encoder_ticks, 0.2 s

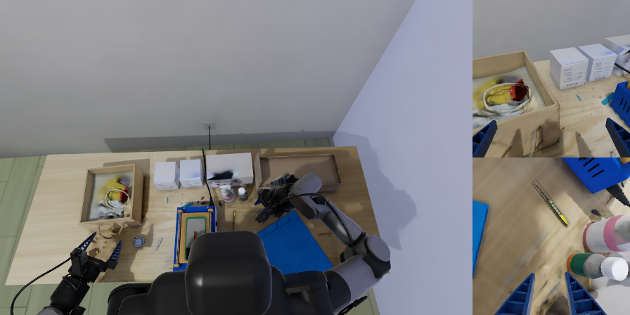R joints -28 -60 24 -113 101 -75 -4, 346 -157 121, 8 47 -88, 70 60 38, 29. L joints 29 14 54 -108 -69 -75 -14, 242 421 196, 91 -34 -25, -34 -94 3, 101. Camera 32 -46 1205, 45 -3 -89, -7 -100 -1
1733,1365,2316,765,3192,1190,1998,29,2376,2211,2667,819,1260,1194,1893,101

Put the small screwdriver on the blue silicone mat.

1630,1414,2411,779,3259,1133,1998,28,2376,2211,2667,819,1260,1194,1893,101
